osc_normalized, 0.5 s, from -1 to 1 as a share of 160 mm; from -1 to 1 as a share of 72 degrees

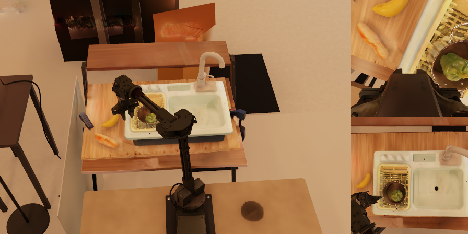R 280 202 116, -1 -1 -100, 42 -91 1, 20. Camera -623 79 1166, 64 -3 -76, -5 -100 0

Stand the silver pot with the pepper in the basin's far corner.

[0.006, -0.096, -0.017, -0.008, 0.008, -0.047, 0.30]
